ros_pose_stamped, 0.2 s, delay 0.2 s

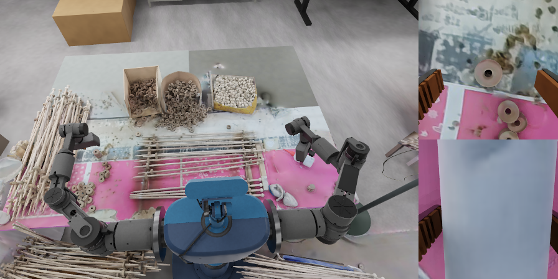R 434 -538 27, -18 -24 -95, -80 61 0, 67. L 547 642 104, 32 6 -95, 21 -98 1, 68. Camera -179 25 1212, 55 -3 -84, -6 -100 -1
right_pose: {position: {x: 0.4340, y: -0.5382, z: 0.0272}, orientation: {x: 0.439, y: -0.885, z: 0.068, w: 0.138}}
right_gripper: {position: 0.0674}
left_pose: {position: {x: 0.5473, y: 0.6416, z: 0.1041}, orientation: {x: -0.981, y: -0.103, z: -0.163, w: 0.013}}
left_gripper: {position: 0.0680}

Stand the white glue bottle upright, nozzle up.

right_pose: {position: {x: 0.4355, y: -0.5348, z: 0.0267}, orientation: {x: 0.434, y: -0.873, z: 0.100, w: 0.200}}
right_gripper: {position: 0.0543}
left_pose: {position: {x: 0.5472, y: 0.6416, z: 0.1039}, orientation: {x: -0.981, y: -0.102, z: -0.163, w: 0.013}}
left_gripper: {position: 0.0674}
